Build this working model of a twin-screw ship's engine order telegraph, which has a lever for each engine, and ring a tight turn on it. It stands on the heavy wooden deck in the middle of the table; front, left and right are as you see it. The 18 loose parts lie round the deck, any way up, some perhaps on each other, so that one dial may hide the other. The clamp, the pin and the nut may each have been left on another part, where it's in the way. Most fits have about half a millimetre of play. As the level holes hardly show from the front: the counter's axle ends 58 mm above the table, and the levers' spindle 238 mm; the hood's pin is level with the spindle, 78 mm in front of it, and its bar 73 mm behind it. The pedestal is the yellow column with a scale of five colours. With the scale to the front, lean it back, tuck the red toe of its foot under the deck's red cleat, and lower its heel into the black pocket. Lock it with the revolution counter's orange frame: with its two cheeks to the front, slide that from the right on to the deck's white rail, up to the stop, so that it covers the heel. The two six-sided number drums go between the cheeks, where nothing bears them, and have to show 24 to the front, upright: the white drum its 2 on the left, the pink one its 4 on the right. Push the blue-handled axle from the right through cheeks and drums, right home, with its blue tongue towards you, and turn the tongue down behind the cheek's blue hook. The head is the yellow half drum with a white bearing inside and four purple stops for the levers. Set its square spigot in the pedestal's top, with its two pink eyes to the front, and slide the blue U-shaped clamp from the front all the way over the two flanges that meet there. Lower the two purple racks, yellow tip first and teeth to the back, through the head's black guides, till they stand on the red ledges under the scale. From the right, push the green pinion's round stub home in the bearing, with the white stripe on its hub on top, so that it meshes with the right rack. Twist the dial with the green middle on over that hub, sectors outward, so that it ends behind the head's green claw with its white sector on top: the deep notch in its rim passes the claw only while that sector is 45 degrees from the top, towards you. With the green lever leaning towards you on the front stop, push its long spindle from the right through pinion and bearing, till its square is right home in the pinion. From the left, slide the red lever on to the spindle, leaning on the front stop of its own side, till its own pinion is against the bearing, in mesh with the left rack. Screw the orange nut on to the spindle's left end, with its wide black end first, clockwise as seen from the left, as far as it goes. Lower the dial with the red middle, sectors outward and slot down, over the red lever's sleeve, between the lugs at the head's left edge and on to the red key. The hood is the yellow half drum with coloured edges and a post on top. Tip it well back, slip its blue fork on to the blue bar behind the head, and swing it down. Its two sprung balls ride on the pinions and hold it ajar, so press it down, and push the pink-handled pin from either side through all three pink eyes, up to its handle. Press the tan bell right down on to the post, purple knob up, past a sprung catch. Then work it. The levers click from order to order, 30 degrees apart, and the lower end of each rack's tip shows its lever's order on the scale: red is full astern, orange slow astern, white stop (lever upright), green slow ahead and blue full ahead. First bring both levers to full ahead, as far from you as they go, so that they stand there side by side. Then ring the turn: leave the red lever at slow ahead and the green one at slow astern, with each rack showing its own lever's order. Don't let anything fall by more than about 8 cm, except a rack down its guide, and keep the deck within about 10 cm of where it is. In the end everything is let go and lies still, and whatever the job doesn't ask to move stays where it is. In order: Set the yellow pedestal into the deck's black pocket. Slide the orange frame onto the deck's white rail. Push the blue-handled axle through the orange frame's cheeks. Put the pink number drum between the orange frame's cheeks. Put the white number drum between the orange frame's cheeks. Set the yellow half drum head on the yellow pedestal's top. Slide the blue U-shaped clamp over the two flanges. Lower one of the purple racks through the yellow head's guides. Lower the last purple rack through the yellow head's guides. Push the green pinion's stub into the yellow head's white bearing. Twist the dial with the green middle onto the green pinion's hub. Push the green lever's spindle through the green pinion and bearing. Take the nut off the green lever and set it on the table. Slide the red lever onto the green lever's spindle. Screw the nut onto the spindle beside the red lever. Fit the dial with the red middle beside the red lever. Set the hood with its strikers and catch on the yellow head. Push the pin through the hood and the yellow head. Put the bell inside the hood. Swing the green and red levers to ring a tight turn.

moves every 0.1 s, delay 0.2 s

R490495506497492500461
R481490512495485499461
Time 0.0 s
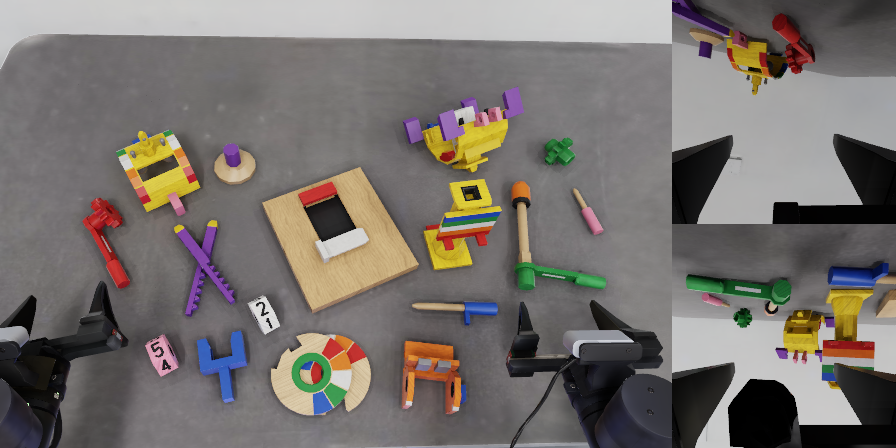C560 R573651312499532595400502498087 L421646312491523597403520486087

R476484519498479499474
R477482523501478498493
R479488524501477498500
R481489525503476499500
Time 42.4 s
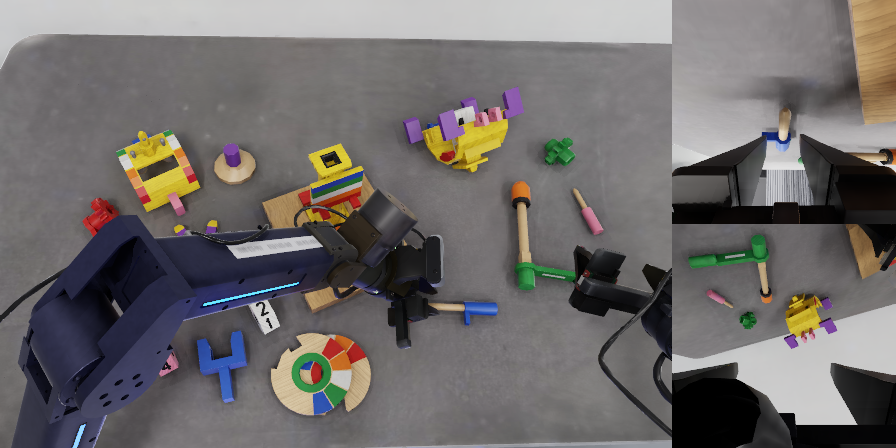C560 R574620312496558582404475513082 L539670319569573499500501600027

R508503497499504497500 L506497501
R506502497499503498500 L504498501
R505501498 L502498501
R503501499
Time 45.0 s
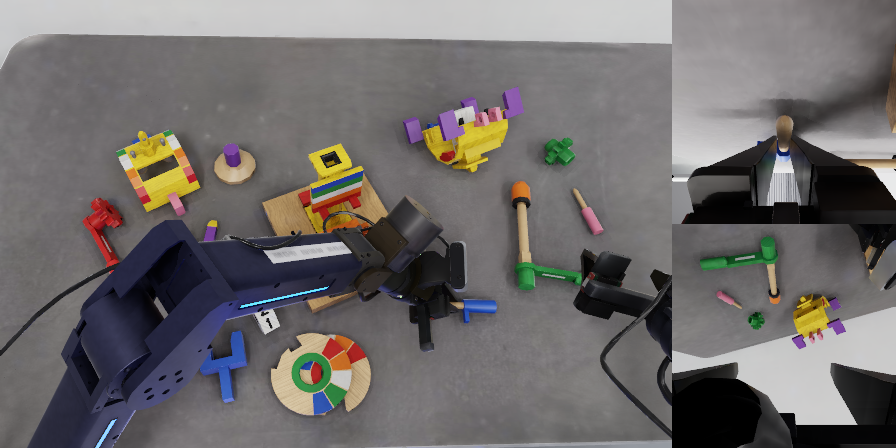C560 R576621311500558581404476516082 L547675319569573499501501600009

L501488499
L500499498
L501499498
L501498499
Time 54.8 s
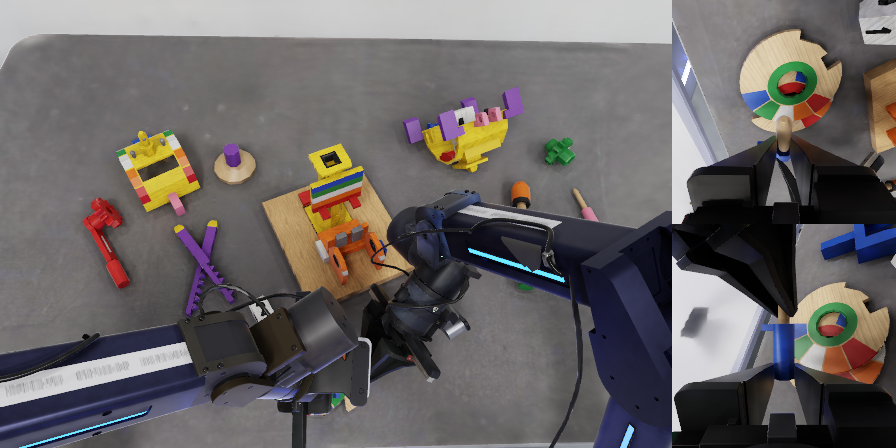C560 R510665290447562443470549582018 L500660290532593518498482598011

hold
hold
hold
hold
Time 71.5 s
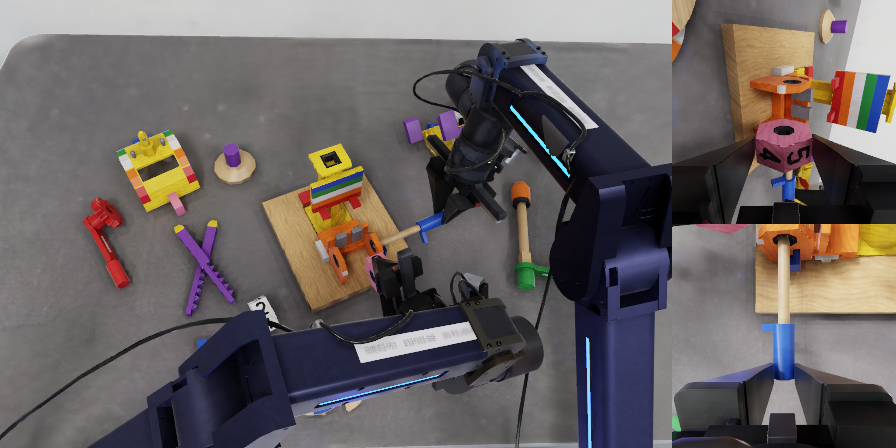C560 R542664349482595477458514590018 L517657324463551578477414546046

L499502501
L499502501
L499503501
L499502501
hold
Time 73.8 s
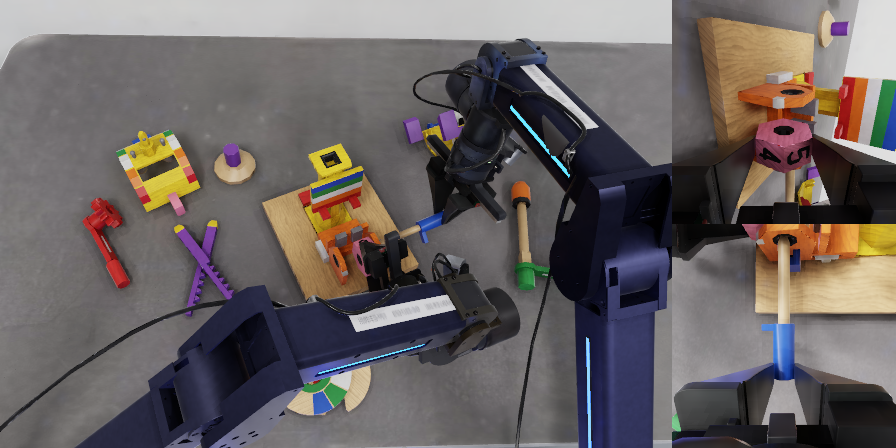C560 R542664349482595477458514590018 L513663333459549577479413544046

L500498503
L500497501
L500497501
L500497501
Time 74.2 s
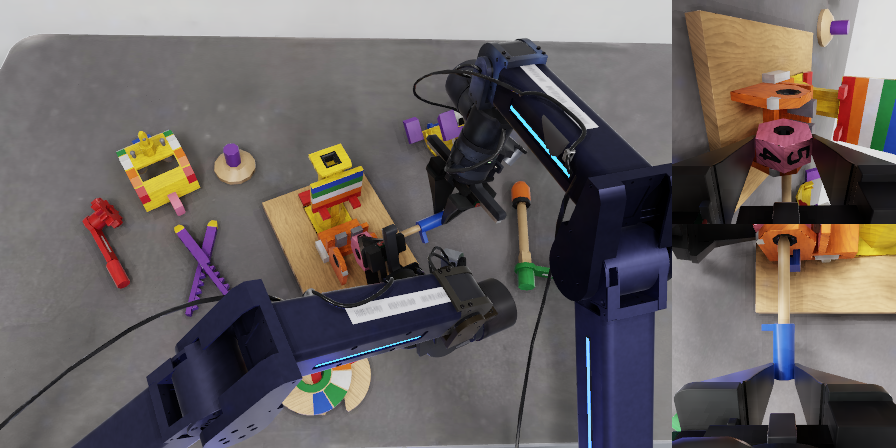C560 R542664349482595477458514590018 L513663335459549577479413544046

L500497501
L500498501
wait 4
R496499498
R492499496
R490500496
R489500495
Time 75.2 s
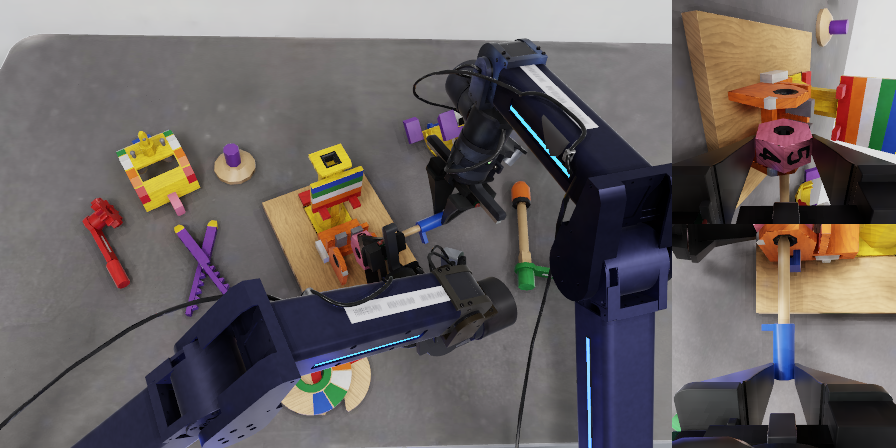C560 R541663349482596477458514590018 L513662335459549577479413544046

R491500495
R492500495
R490500495
R491500495
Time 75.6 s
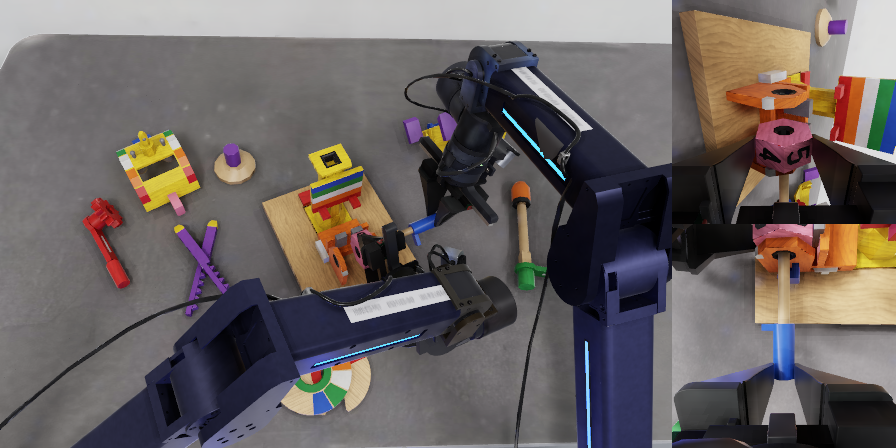C560 R538663348482596477458513590018 L513662335459548577479413544046

R494500497
R497500498
hold
hold
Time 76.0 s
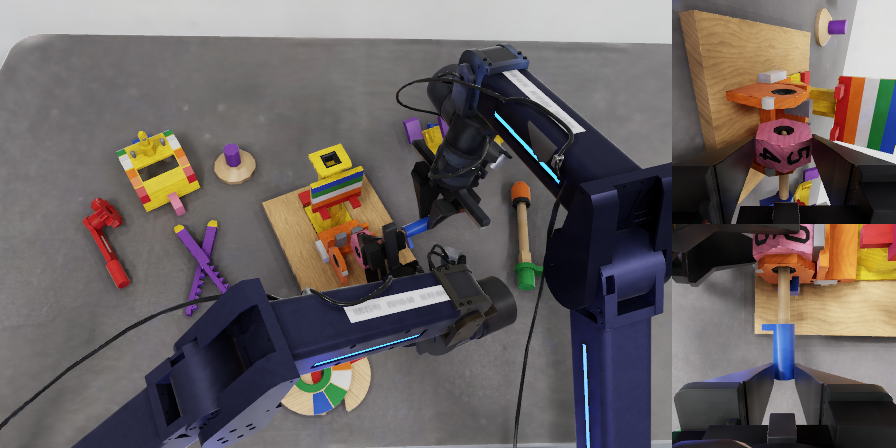C560 R536663347482596477458513590018 L513662335459548577479413544046

hold
L500501499500500500518
L500500499500500500518
L500500500500500500514
hold
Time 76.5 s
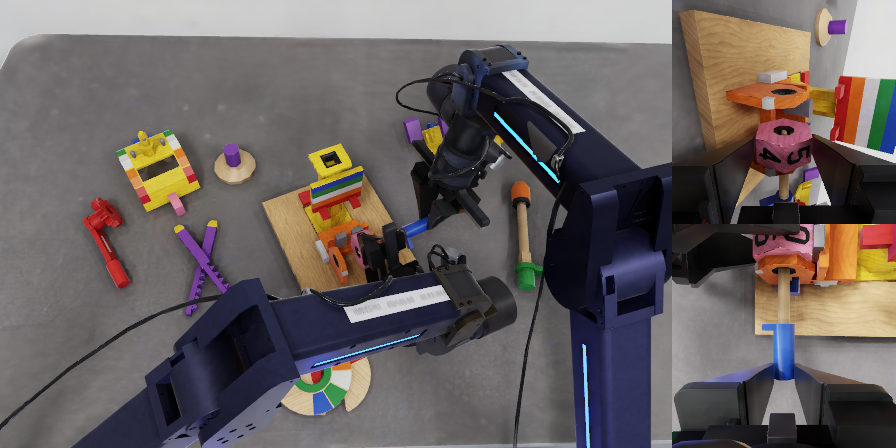C560 R536663347482596477458514590018 L513662335459548577479413544053

hold
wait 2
L503496493
L507492486
L509490481
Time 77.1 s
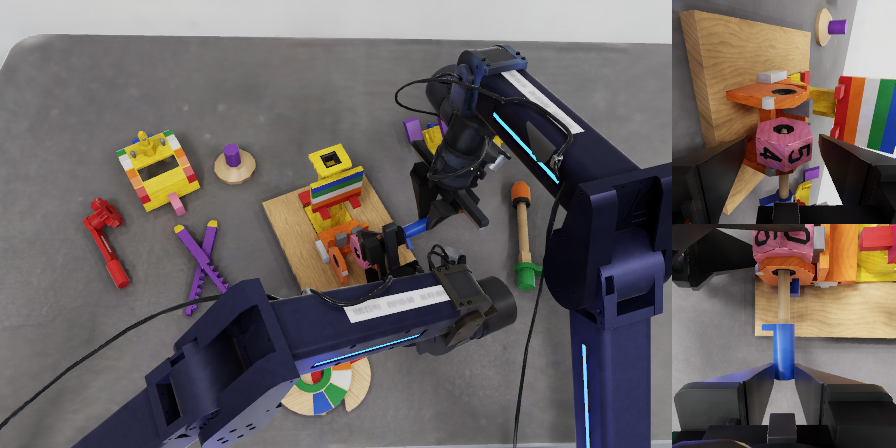C560 R536663346482596477458514590018 L513662335459548577479413544061

L507491479
L502495487
L499499495
L488503498492498502500
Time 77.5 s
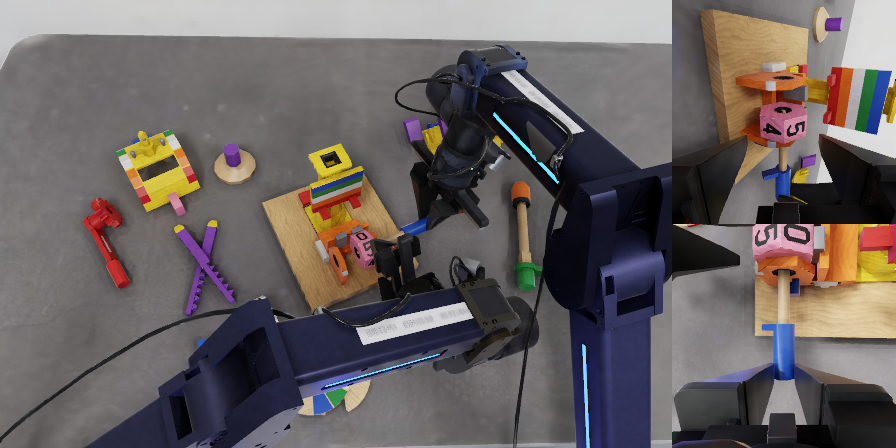C560 R536663346482596477458514590018 L517658329461549578478413543061

L479505495484497503500
L473501494480495502500
L474498493480495499500
L475498491480495498500
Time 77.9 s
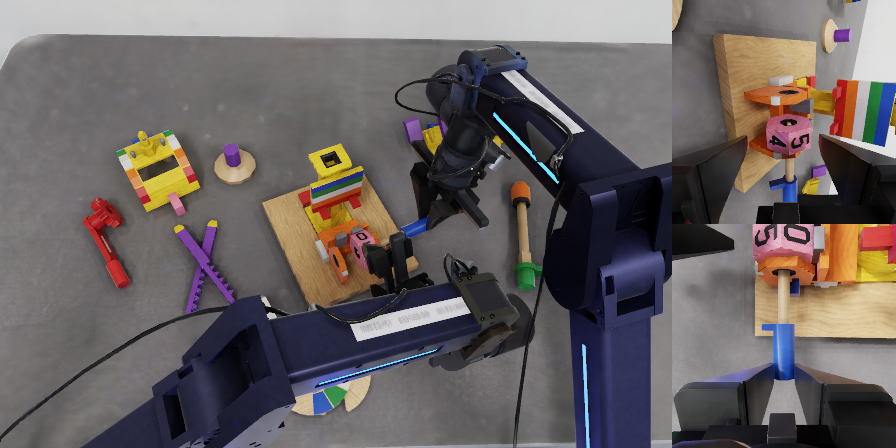C560 R536663346482596477458514590018 L513658327458557571478418553061

L476499491480495497500
L476499490480495496500
L476499489480495496500
L477498489480495495500
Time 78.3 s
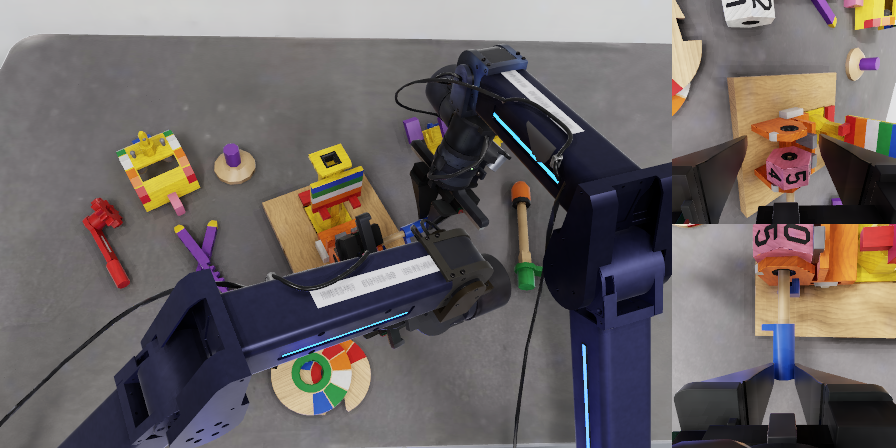C560 R536663346482596477458514590018 L504657324456574551469434569061

L478499488479496495500
L479499488480496494500
L480498487480496493500
L482498487480497492500
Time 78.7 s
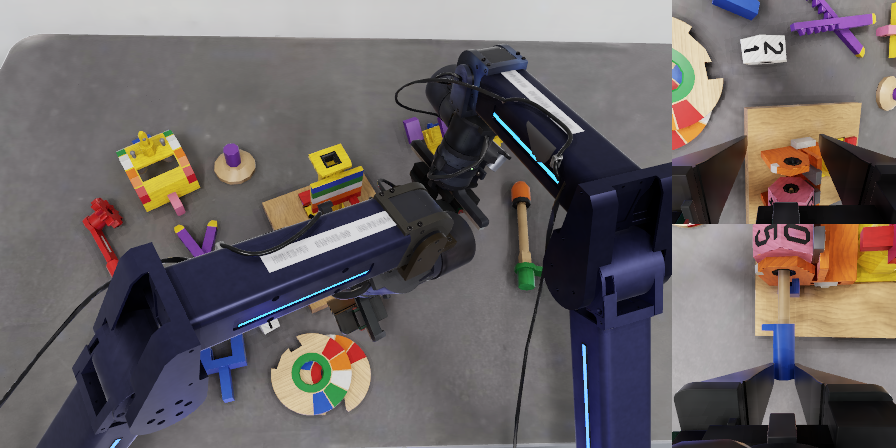C560 R536663346482596477458514590018 L496656321460587528459455579061

L483498487481497491500
L484497488481497490500
L486497488482497489500
L487497488482498488500
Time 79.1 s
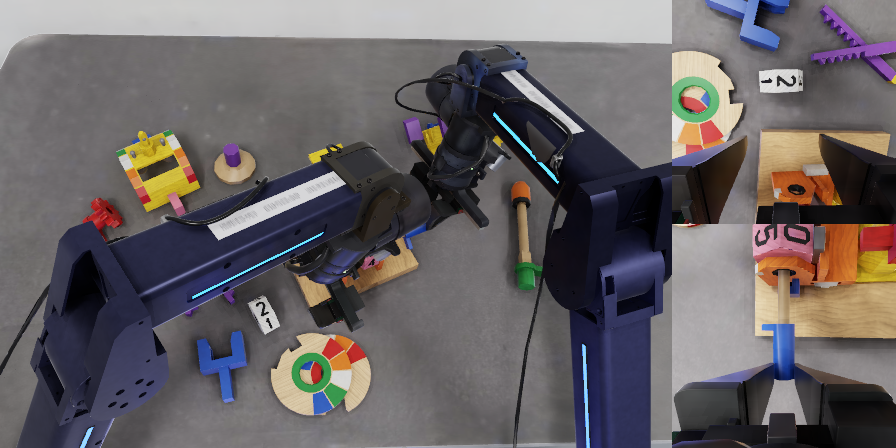C560 R536663346482595477458514590018 L490655317469595505450479584061

L488497488483498488500
L490497490484498486500
L491497492484498485500
L492499495485498484500
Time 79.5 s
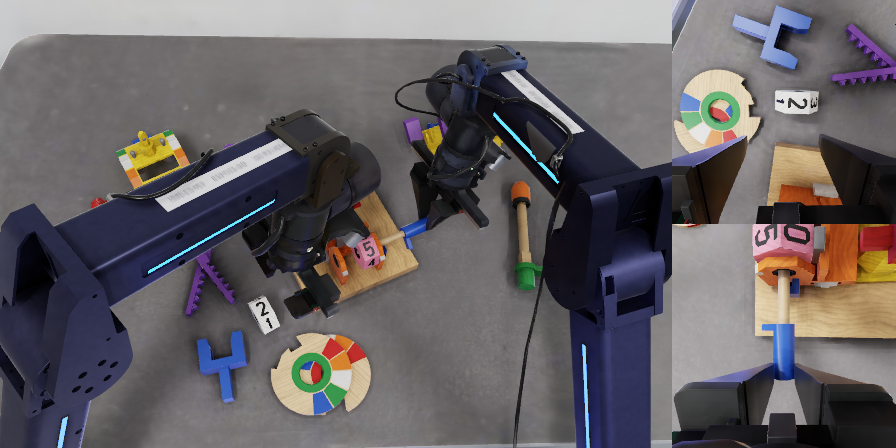C560 R536663346482595477458514590018 L485654314484597484444505583061

L493500497486498483500
L493505501488499482500
L492510505490499482500
L493513506494501485500
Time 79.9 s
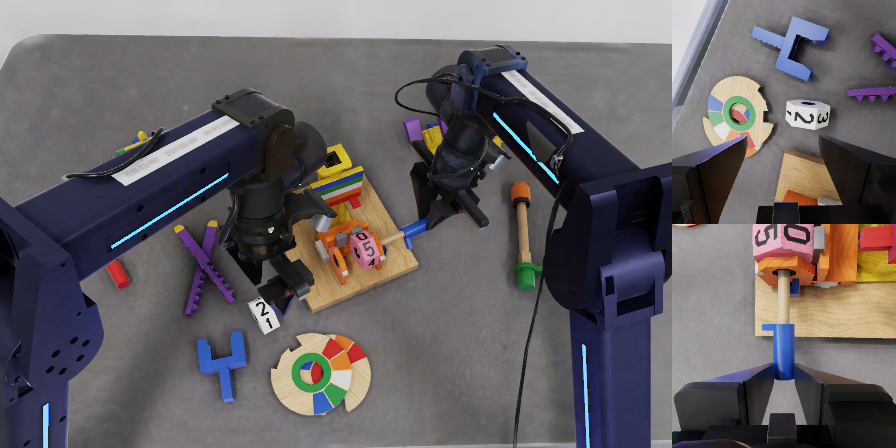C560 R536663346482595477458514590018 L481654313504594466444530577061

L495512505497502489500
L498510503498503493500
L498509503498502494500
L498508502498501495500
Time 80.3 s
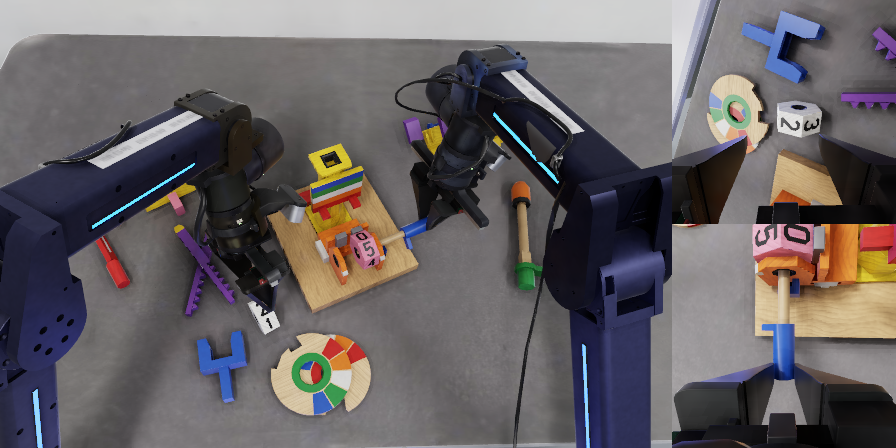C560 R536663346482595477458514590018 L478658316518590460448543574061

L498506501498501495500
L498506501498501496500
L498506501498501496500
L498506501498501496500
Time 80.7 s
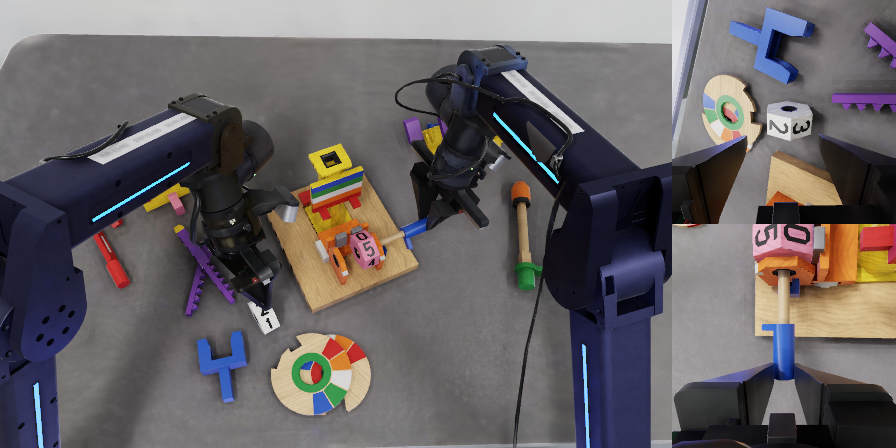C560 R536663346482595477458514590018 L476661317521589459451546574061

L500503499498501497500
L501501498498501498500
L501500497
L501500497
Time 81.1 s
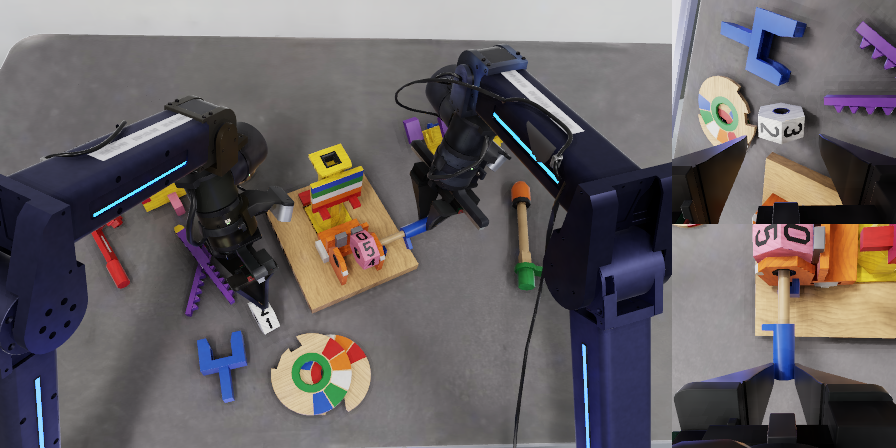C560 R536663346482595477458514590018 L475663318523588459452547574061

L501499497
L501499497
L501499498
hold
hold
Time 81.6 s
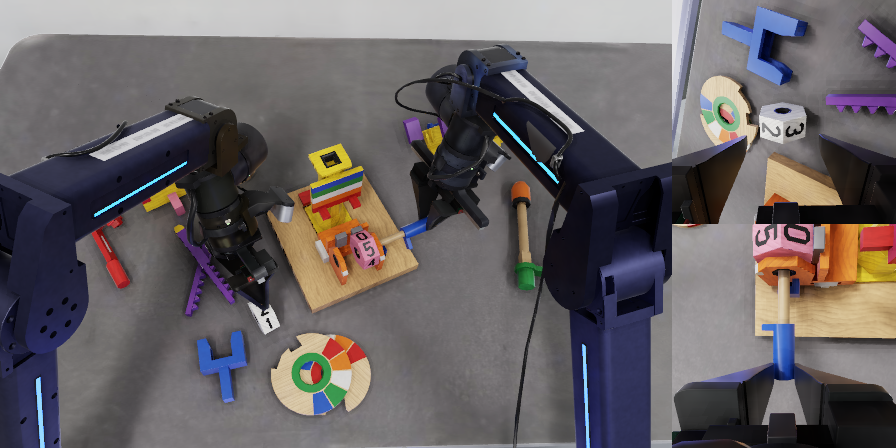C560 R536663346482595477458514590018 L476663318524588458453548574061

hold
hold
L502507497
L504515494
L506517493
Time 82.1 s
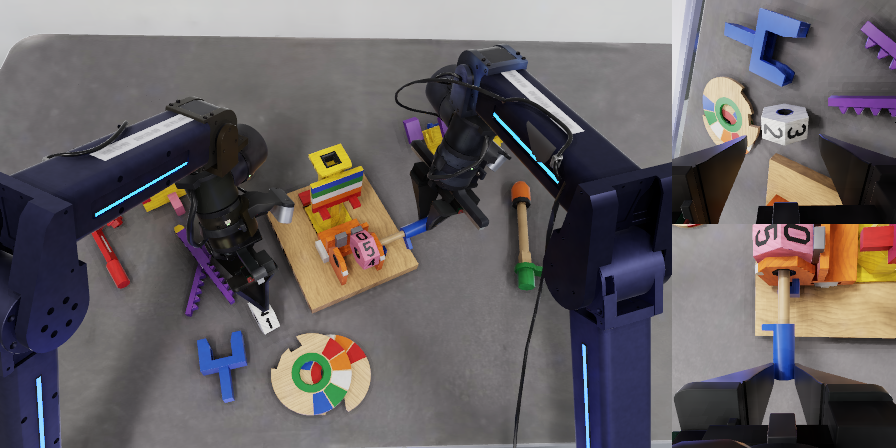C560 R536663346482595477458514590018 L476663317524587457453549574061

L507515494
L506512496
L505510497
L503505499
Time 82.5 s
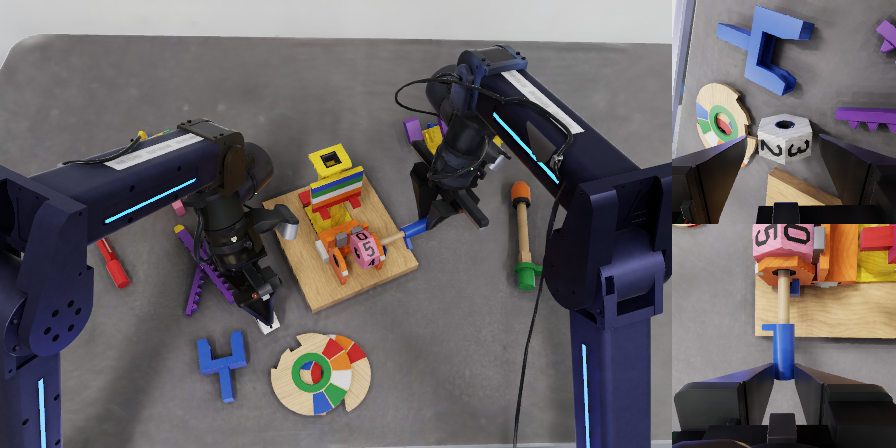C560 R536663346482595477458514590018 L477669314524587456454550573061

L502502500
L501500500501499499460
L501500500501499499460
L501500501501500500460
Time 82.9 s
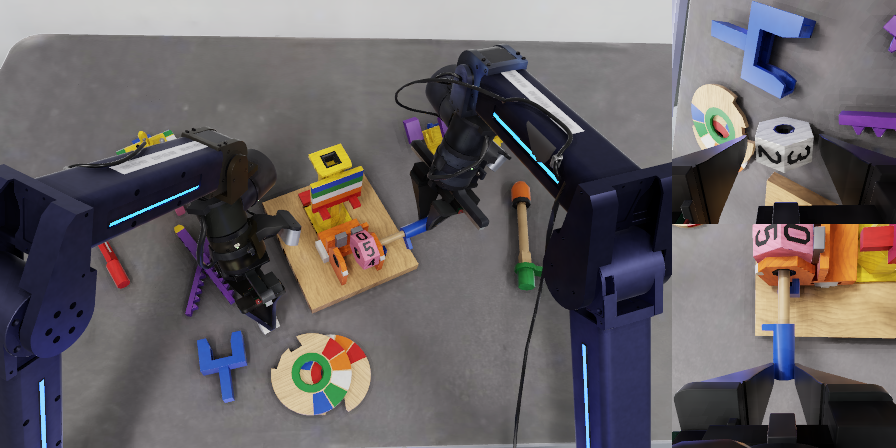C560 R536663346482595477458514590018 L478671314524587457454549574061

L501500501501500500460
L501500501501500500460
L501500501501500500460
L501493501
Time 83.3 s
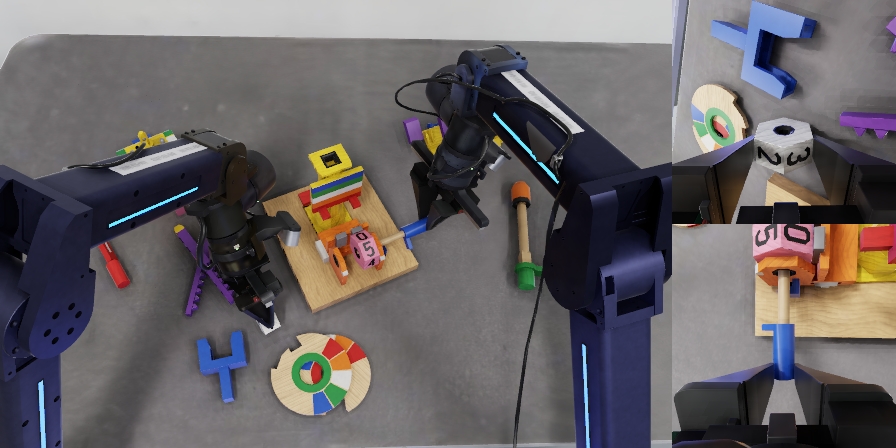C560 R536663346482595477458514590018 L478671314524587457454549574046

L500486500
L499475499
L499468498
L498478497
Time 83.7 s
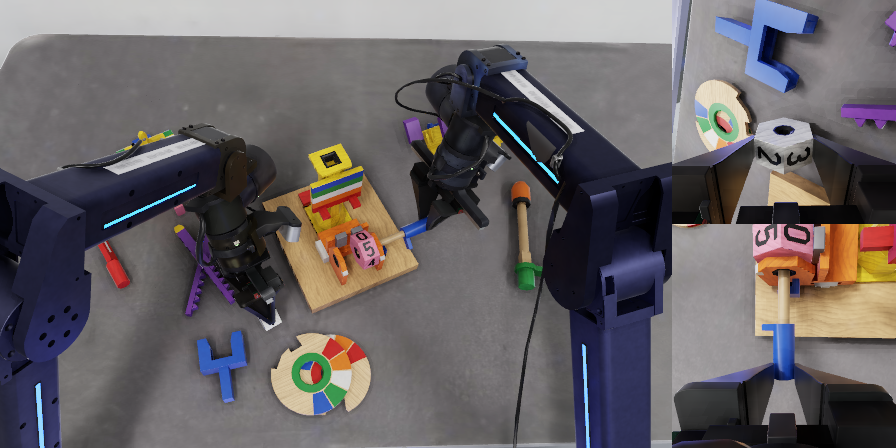C560 R536663346482595477458514590018 L478668314525587458454549574046

L498491496
L498500497
L499500498
hold
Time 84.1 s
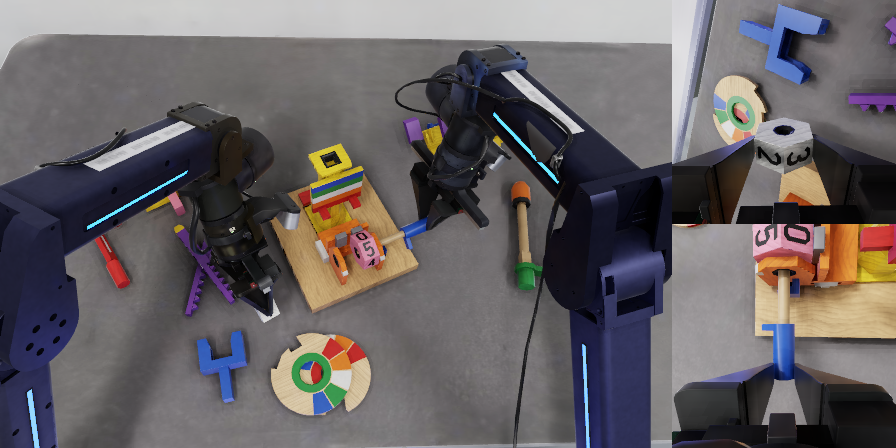C560 R536663346482595477458514590018 L478661314525587458454549574046

hold
hold
hold
hold
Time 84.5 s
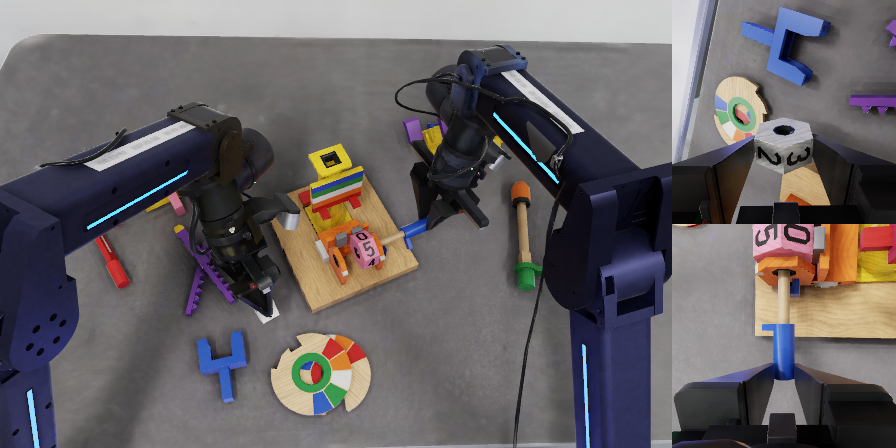C560 R536663346482595477458514590018 L478661314525587458454549574046

L499489504505501504490
L498477508511502508490
L498479509514503513490
L499488508514504515490
L499497508514504516490
L501497510515503516490
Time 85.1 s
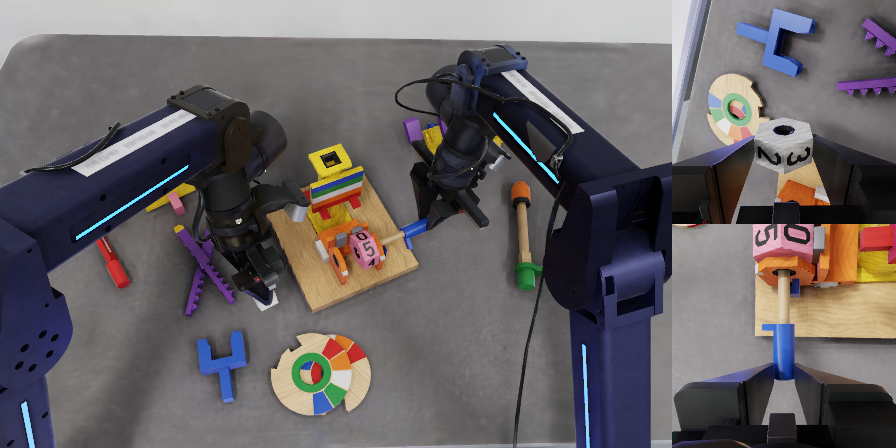C560 R536663346482595477458514590018 L478655316513594469452534581046

L502497512516503515490
L504497513516503514490
L505497514517502513490
L507496515518502513490
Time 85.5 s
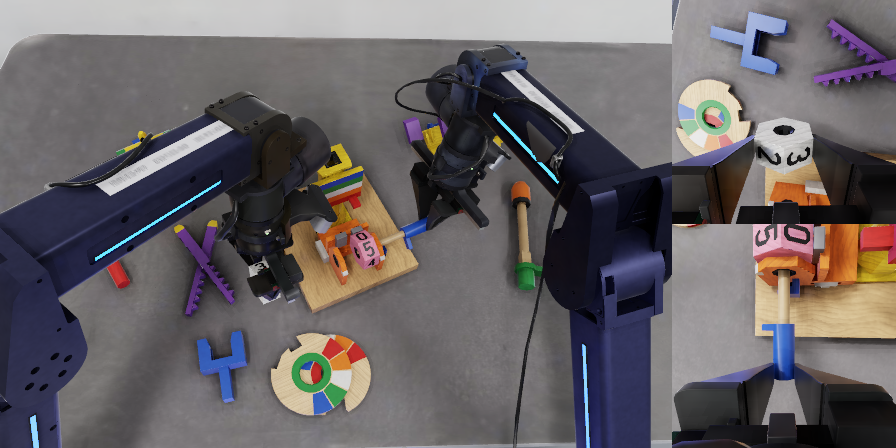C560 R536663346482595477458514590018 L480653319493599486454509588046

L510495515519502512490
L511495516520502511490
L513494515520502510490
L514492516521502509490
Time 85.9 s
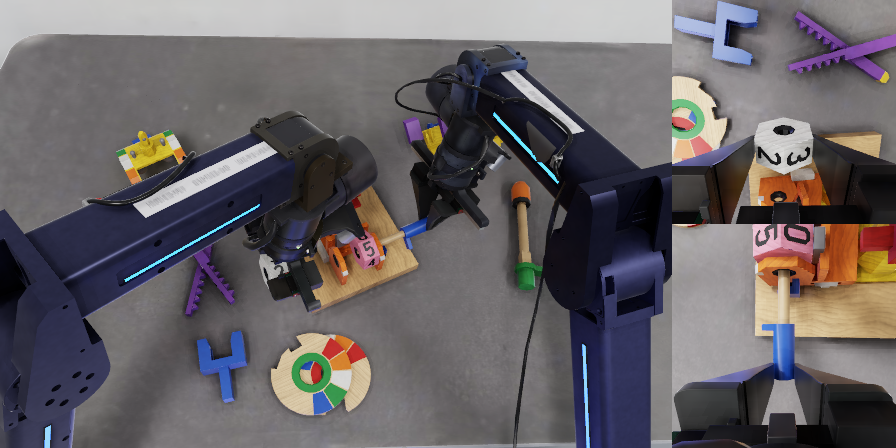C560 R536663346482595477458514590018 L482652322478598505458486590046

L516491515522502508490
L518490514522501507490
L520490513523501506490
L521489512523502505490
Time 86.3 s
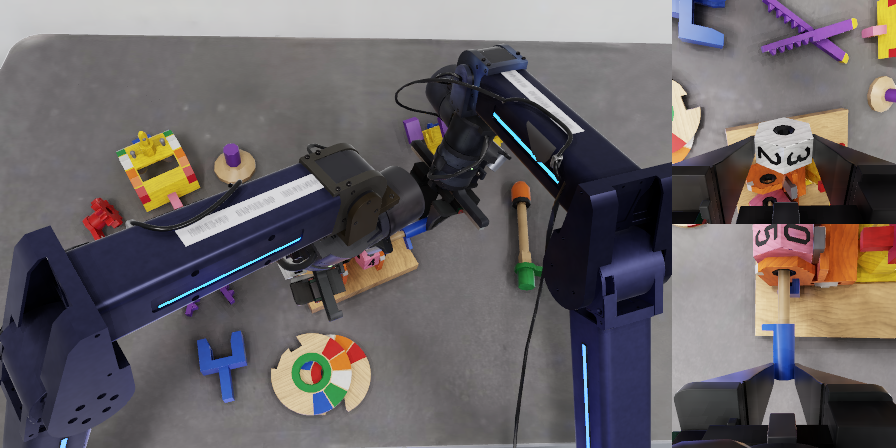C560 R536663346482595477458514590018 L488650326466589531467458585046

L522489510524502504490
L523488509524502503490
L515492508516500501490
L514493508515500500490
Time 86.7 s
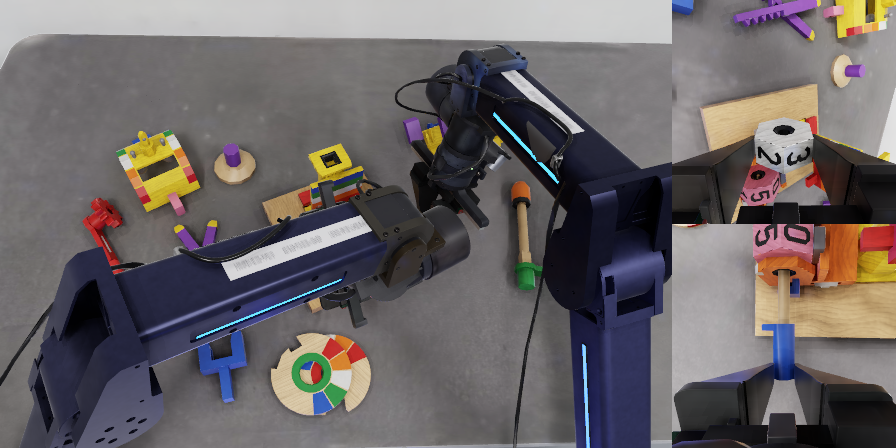C560 R536663346482595477458514590018 L496647328462575554475435572046

L513494508515500500490
L515495507516501501490
L511496505511500500490
L508497507510499500490
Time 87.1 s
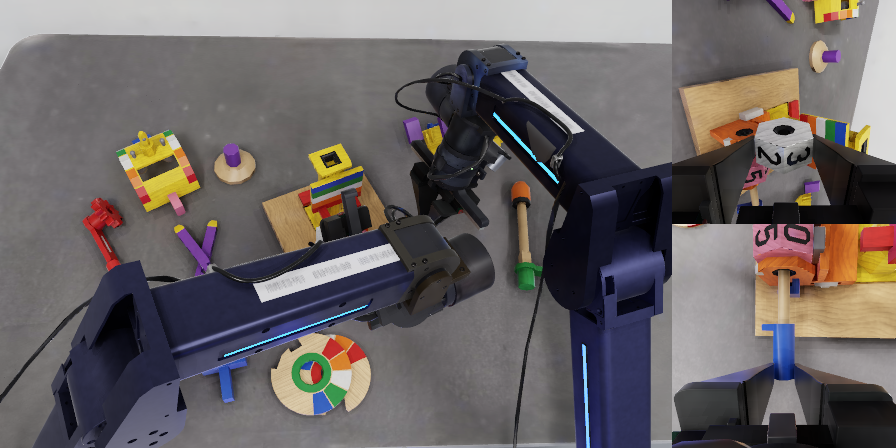C560 R536663346482595477458514590018 L501646329462566565478425562046

L506498508510499500490
L507499508511499500490
L508500507510500499490
L508500507510500500490
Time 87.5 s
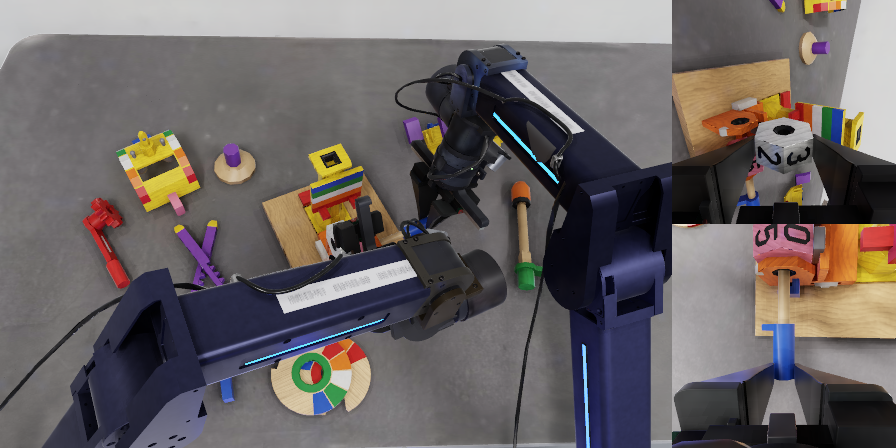C560 R536663346482595477458514590018 L504647330461558572479419555046

L506499507509499500490
L504499505507499500490
L502497504505499499490
L501495503504500499490
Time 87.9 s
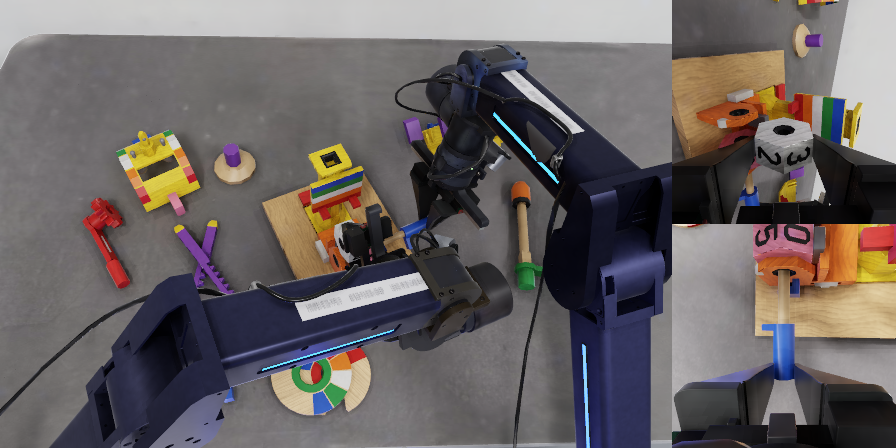C560 R536663346482595477458514590018 L507648331461551576481414548046

L501496503504500499490
L501496503504500499490
L501495503503500499490
L501496502
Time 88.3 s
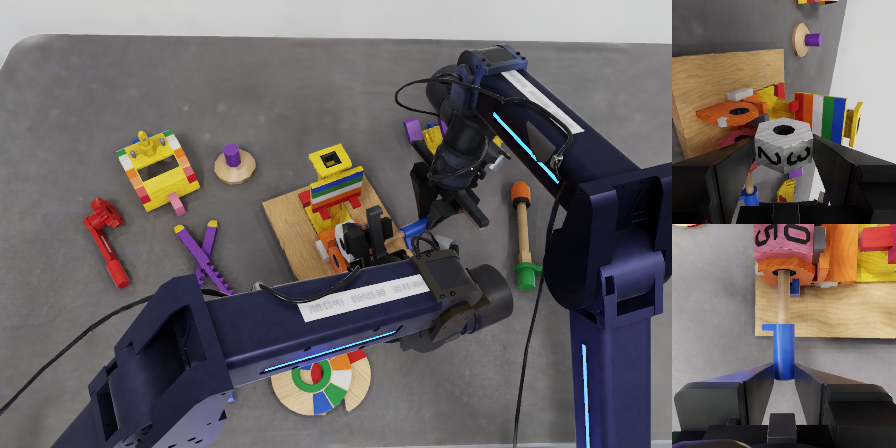C560 R536663346482595477458514590018 L507648332461550577480414547046

L500498501
L500498501
hold
hold
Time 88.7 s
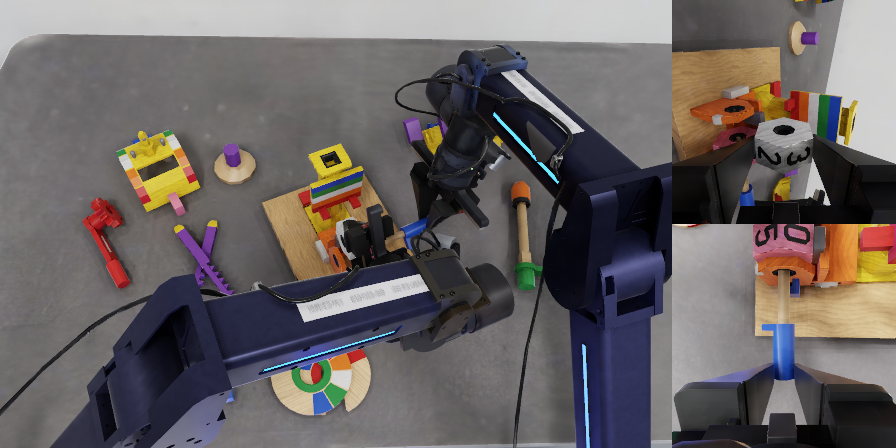C560 R536663346482595477458514590018 L507647332462549578480413545046

hold
L500506501
L500511502
L501513502
L502514503
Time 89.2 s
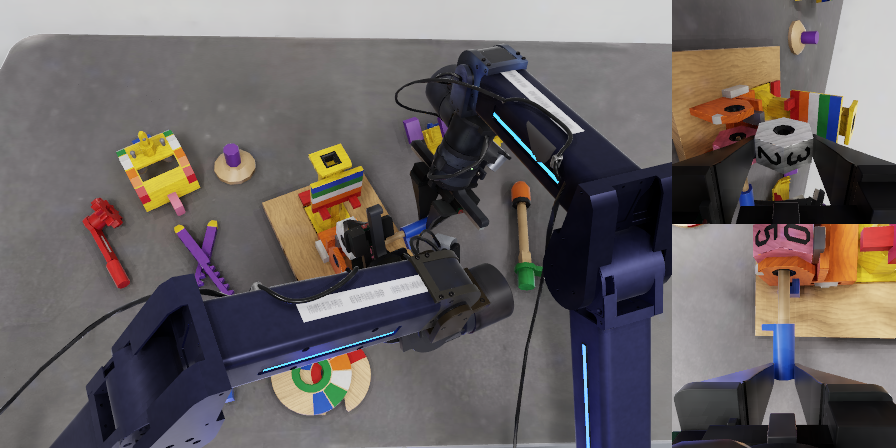C560 R536663346482595477458514590018 L507648332462549578480413545046

L502516502
L501518501
L500521500
L500519500
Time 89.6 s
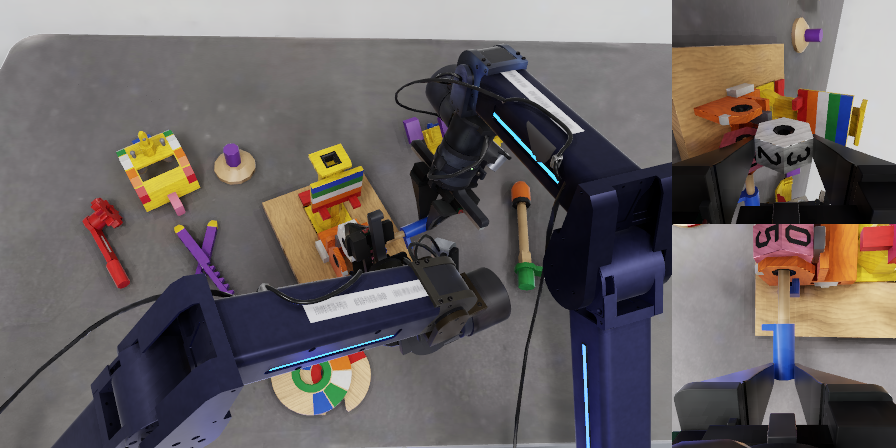C560 R536663346482596477458514590018 L508651333462548579480412543046

L500513501
L500512500
L500514500
L500516500
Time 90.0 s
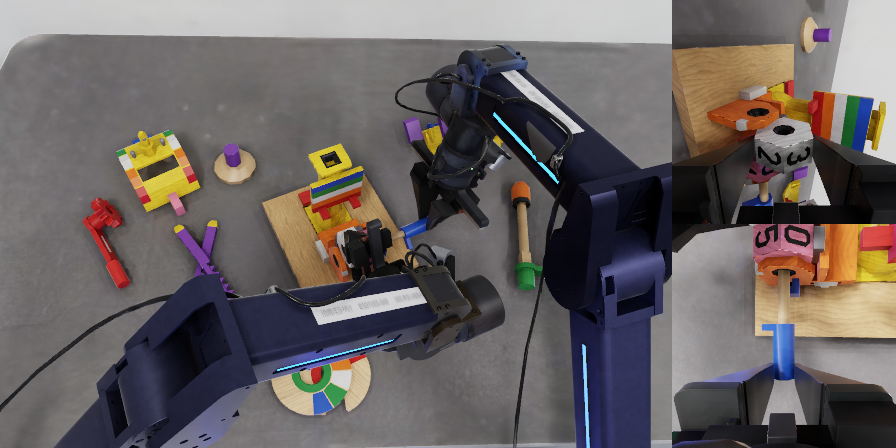C560 R536663346482596477458514590018 L508655333462547579480412543046

L500519501497499499490
L500521501497499499490
L499524502496499498490
L499525502495498498490
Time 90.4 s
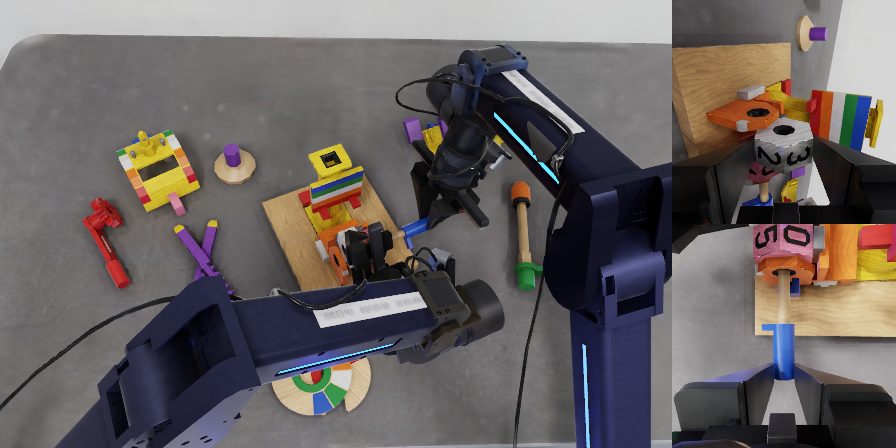C560 R536663347482596477459514590018 L508655333462544581482410540046

L499524502493498497490
L500511500497499498490
L501503499
L501502499
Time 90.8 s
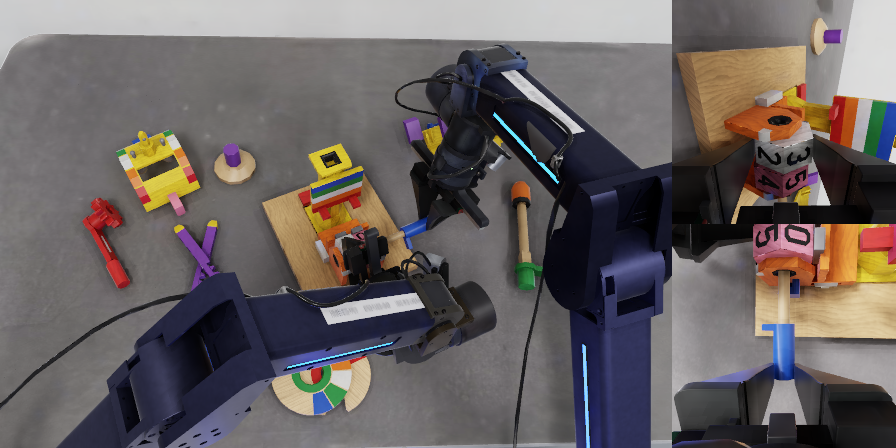C560 R536663346482596477458514590017 L507662334461547579481412544046

L501502499
hold
hold
hold
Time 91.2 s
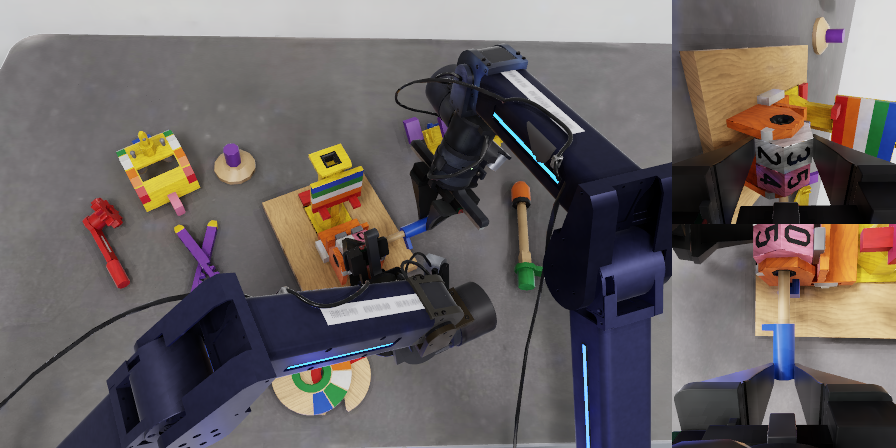C560 R536663346482596477458514590018 L507662334461548579480412544046

hold
R496500498
R493500497
R491500496
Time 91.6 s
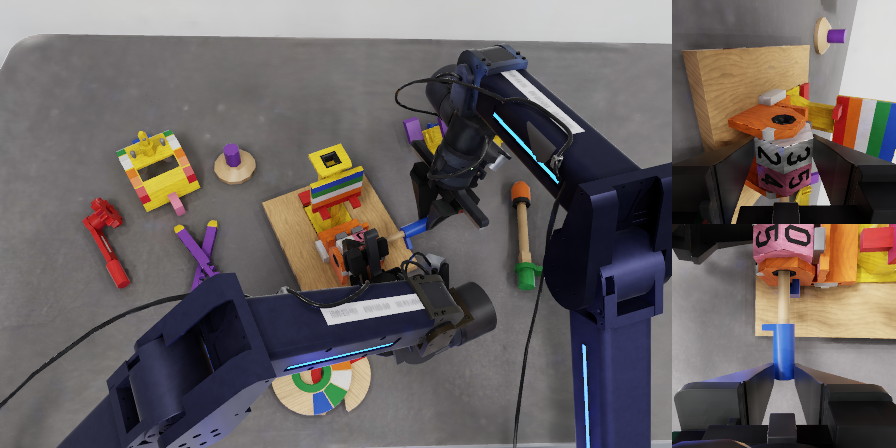C560 R535663346482595477458514590018 L507662333462548579480412544046

R494500497
R495499498
R494499497
R492499496
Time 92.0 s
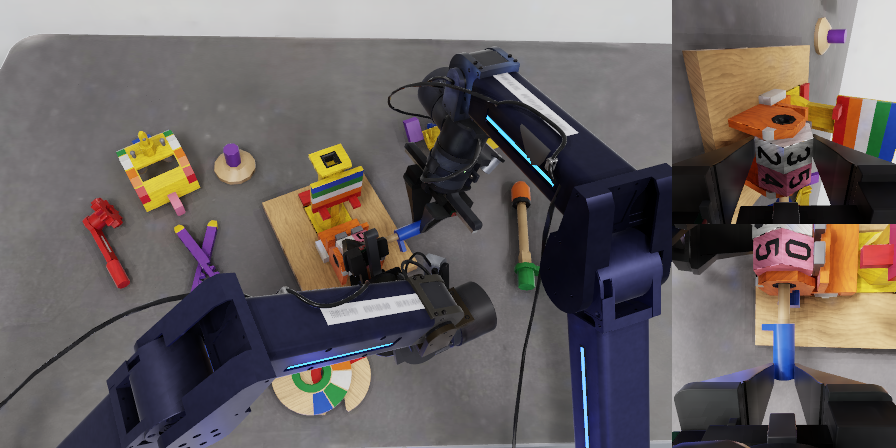C560 R533664345481595477458514590018 L507662333462548579480413544046

R491500496
R494500498
R497500499
hold
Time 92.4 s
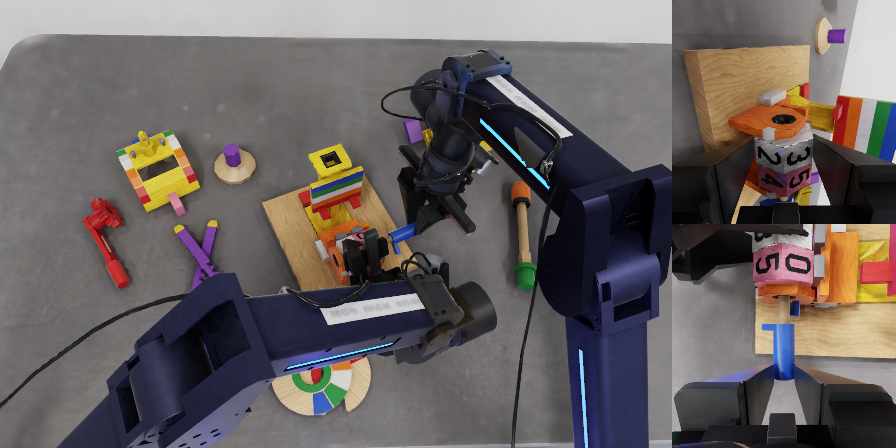C560 R531663344482595477458514590018 L507662333462549578480413544046

hold
hold
L500500501500500500518
L500500501500500500518
L500500500500500500515
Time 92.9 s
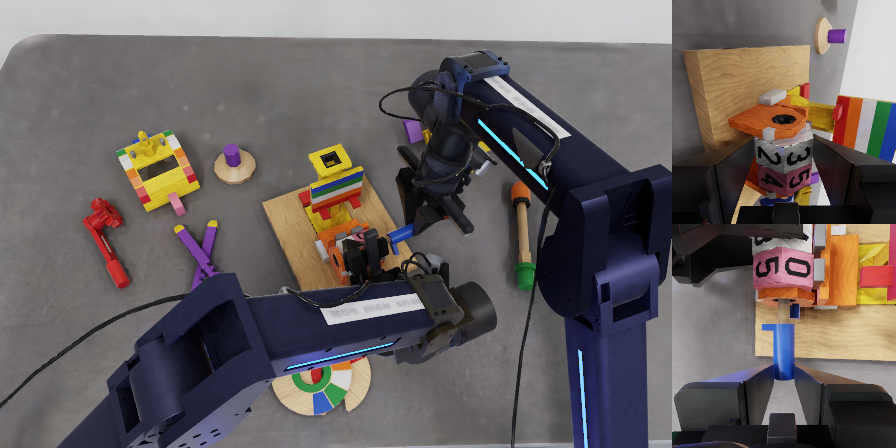C560 R530663344482595477458514590018 L507662333462549578480413544046

hold
hold
hold
hold
